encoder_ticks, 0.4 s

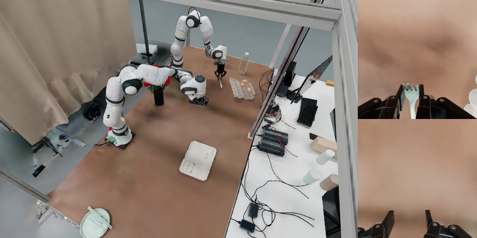R joints 26 18 12 -104 12 128 112, 501 -84 251, -4 25 -97, -99 -15 0, 52. L joints 9 13 -2 -141 -44 154 -72, 496 560 71, 16 -29 -94, 87 49 0, 25. Camera 842 -1157 1378, -29 58 -76, 90 44 0
2346,2248,2184,863,2182,3505,3320,52,2149,2199,2021,448,1549,3802,1227,25

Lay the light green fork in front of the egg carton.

2346,2248,2184,863,2182,3505,3320,53,2167,2319,1991,510,1488,3849,1303,0
